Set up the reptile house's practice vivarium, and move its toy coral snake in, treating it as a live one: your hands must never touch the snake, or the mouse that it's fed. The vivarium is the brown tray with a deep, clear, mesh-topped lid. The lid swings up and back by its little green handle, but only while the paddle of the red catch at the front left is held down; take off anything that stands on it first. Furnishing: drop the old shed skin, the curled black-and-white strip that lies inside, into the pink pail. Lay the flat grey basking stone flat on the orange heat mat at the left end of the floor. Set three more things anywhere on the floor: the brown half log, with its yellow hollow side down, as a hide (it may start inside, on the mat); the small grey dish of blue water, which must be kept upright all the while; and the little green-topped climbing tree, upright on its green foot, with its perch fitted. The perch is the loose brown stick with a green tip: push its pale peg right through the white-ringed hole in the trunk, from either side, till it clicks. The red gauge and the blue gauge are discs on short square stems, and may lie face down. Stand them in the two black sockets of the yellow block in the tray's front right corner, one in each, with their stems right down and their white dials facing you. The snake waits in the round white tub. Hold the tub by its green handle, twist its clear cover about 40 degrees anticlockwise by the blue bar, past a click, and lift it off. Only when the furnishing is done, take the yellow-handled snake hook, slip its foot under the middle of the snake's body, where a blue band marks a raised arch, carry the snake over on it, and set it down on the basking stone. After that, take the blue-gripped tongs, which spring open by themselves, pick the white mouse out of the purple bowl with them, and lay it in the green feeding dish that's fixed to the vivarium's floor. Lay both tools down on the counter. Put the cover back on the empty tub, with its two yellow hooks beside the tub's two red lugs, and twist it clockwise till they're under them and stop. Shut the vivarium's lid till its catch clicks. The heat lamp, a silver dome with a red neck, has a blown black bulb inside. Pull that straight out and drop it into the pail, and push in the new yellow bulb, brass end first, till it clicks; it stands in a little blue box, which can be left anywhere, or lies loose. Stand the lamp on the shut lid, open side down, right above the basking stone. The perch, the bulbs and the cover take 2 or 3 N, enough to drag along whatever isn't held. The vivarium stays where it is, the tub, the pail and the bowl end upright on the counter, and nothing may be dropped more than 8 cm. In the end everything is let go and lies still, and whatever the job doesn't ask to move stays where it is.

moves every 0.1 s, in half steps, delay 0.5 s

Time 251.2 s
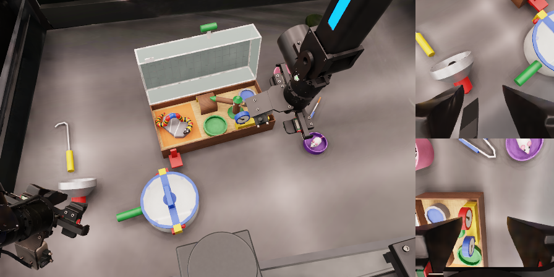C561 R545651348496598520523521405057 L434651296522584549593496464048

R526520519504500493500 L493512512507486496500
R524520519504500493500 L497514512507488496500
R528520518504500493500 L497514510506490493500
R523516514503500495500 L499508512506492493500
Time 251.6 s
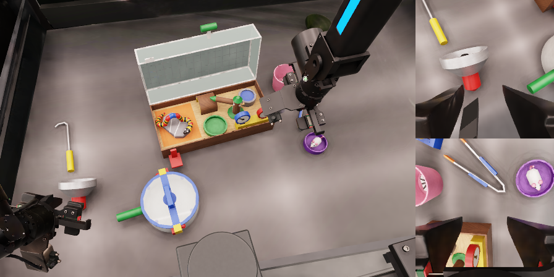C561 R555657355505597526524524406057 L429656297514584553598495482048

R518512511 L499506510505494495500
R514512508501500496500 L502504507505494495500
R512510507 L504504507505496495500
R513510506501500496500 L504502509505496495500
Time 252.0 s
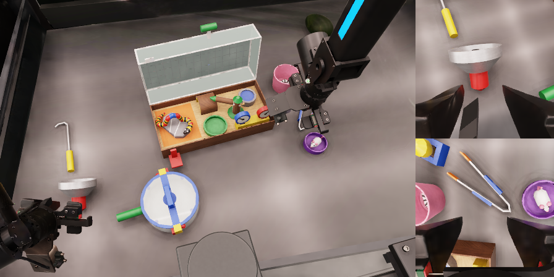C561 R561662359509595529524526406057 L427661297508583555600495493048

R513510506 L504502509505496495500
R513510506501500496500 L504502509505498495500
R507506504498466485500 L508498508505500495500
R504502501492434475500 L508496508505502495500
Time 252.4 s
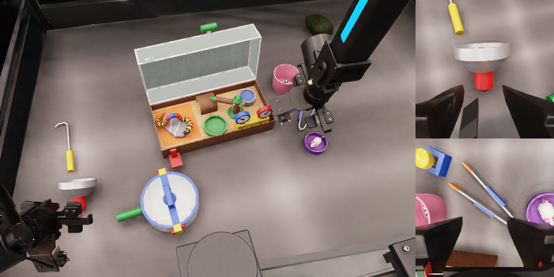C561 R564664361511595530524527407057 L425663298506583556600494498048

R502502499487414470500 L508494508505502495500
R501502496486408467500 L511494507505504495500
R501502496486408467500 L509494506505504495500
R501502496486408467500 L509494506505504495500
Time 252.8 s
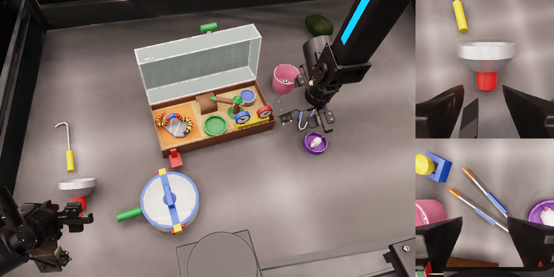C561 R566665363513594531527527408057 L424665298504583556600494502048

R502504494491440479500 L509496505
R502504494494472490500 L505496503
R502502494497492497500 L504498501
R502504494
